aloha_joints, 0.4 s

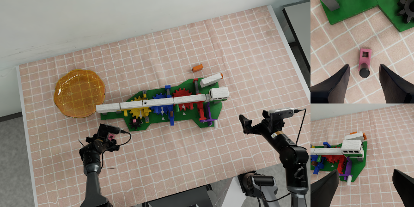R joints -17 49 -45 20 46 -17, 253 -316 259, 73 3 -68, -8 -99 -13, 89. L joints 3 99 -55 -19 37 48, 346 269 54, 23 -14 -96, -53 -85 0, 49. Camera 167 97 1180, 25 -7 -97, -27 -96 0
[0.058, 1.723, -0.958, -0.337, 0.640, 0.832, 0.48, -0.290, 0.853, -0.790, 0.347, 0.807, -0.303, 0.88]

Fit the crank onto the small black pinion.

[0.056, 1.731, -0.962, -0.348, 0.643, 0.851, 0.49, -0.290, 0.853, -0.790, 0.347, 0.807, -0.303, 0.89]
